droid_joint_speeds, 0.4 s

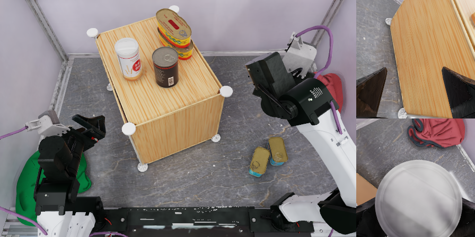R joints 35 76 101 -77 51 44, 278 -253 362, 76 -41 -50, -47 -88 1, 64. L joints 0 21 33 -23 -2 -35, 237 292 254, 98 4 -20, 15 -82 56, 84. Camera -156 1 961, 50 3 -86, 1 -100 -3

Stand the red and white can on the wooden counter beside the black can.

[0.09, 0.32, 0.68, 0.00, -0.45, -0.55, 0.47, 0.00, 0.00, 0.00, 0.00, 0.00, 0.00, 0.00]
